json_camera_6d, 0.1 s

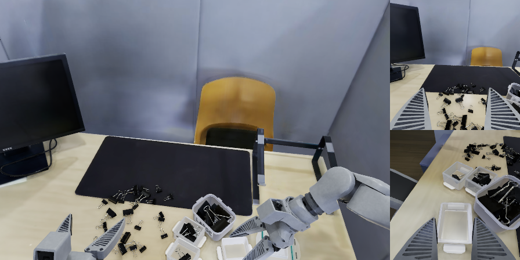R 122 336 789, -66 62 42, -14 -65 74, 75. L -236 218 673, 7 -34 94, 100 6 -5, 119. Camera 800, 3 -76 -65
{"right": {"position": [0.122, 0.336, 0.789], "rotation": [-0.735, -0.435, -0.521, -0.143, -0.652, 0.745], "gripper": 0.075}, "left": {"position": [-0.236, 0.218, 0.673], "rotation": [0.038, -0.940, -0.338, 0.997, 0.058, -0.049], "gripper": 0.119}}

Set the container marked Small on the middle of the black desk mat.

{"right": {"position": [0.123, 0.316, 0.774], "rotation": [-0.736, -0.436, -0.518, -0.138, -0.652, 0.745], "gripper": 0.055}, "left": {"position": [-0.236, 0.218, 0.673], "rotation": [0.038, -0.940, -0.338, 0.997, 0.058, -0.049], "gripper": 0.119}}
